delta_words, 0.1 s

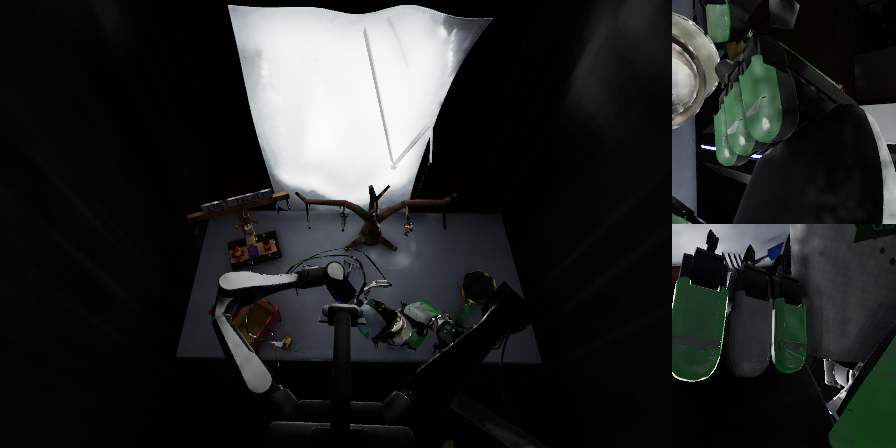R 201 1231 391, -86 42 -28, 25 -13 -96, 68, tips 37 118 70, 41 24 77, 23 75 5, 37 73 -8, 46 76 -27. L 163 1139 407, 50 85 15, 36 -4 -93, 76, tips 16 -123 84, 19 -23 87, 17 -74 18, 35 -74 8, 51 -73 -3. Camera 1291, 0 83 56, 100 0 0

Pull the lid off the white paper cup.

R close 43t500501500 L right 2 down 2 away 2 tipaway 0 open 6t500500500i500500500
